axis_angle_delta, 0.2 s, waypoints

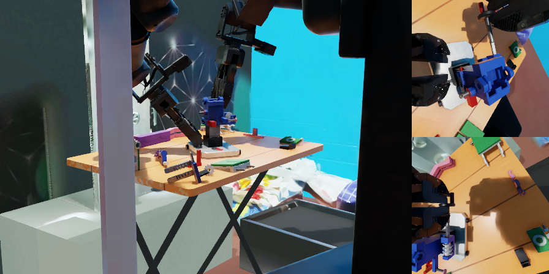R 445 -62 113, 8 21 -97, -96 28 -1, 7. L 402 43 31, -35 -55 -76, -84 55 -1, 22. Camera -696 858 311, 78 -60 -20, -61 -79 0

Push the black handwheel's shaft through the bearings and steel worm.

right position: -0.6 0.3 0.0; rotation: 0.80 0.53 -0.27 0.3; gripper: 0.0
left position: -0.2 0.3 -0.6; rotation: 0.87 0.07 0.49 0.9; gripper: 2.0
